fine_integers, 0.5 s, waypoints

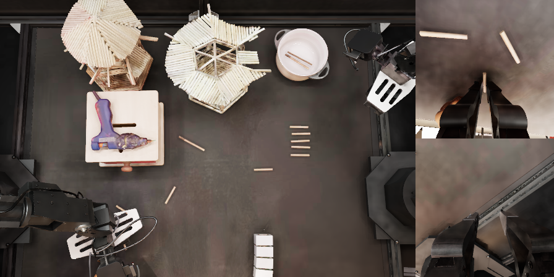R 215 -370 106, -2 -2 -100, 76 -65 -1, 25. L -91 183 13, -31 -13 -94, 40 -92 -1, 3. Camera -2 -3 871, 16 -1 -99, -1 -100 1
21504,-37042,10644,28449,13198,-395,2520,-9099,18259,1287,29675,6205,-5225,307

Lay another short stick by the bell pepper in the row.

21488,-37046,10619,28470,13181,-418,2612,-9048,18138,5074,29597,6171,-5234,0
